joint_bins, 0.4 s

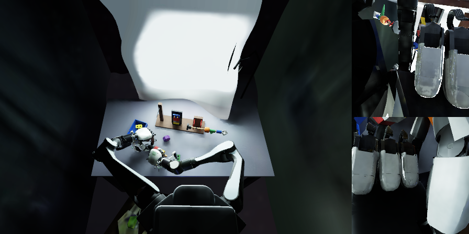R joints -31 -110 54 -99 -43 -6, 275 165 27, -13 5 -99, -42 -91 1, 12, tips 43 95 71, 45 56 76, 22 79 11, 36 77 -2, 48 76 -19. L joints 69 -60 86 32 -64 19, 362 249 24, -41 -49 -77, 75 -66 3, 24, tips 16 -98 82, 21 -47 81, 16 -73 18, 32 -72 8, 49 -71 -4. Camera -127 50 1248, 51 3 -86, 6 -100 0

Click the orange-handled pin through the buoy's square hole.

128 130 129 125 129 130 0 128 128 128 128 128 128 128 128 128 128 128 128 128 128 128 128 128 128 127 128 129 27 128 128 128 128 128 128 128 128 128 128 128 128 128 128 128
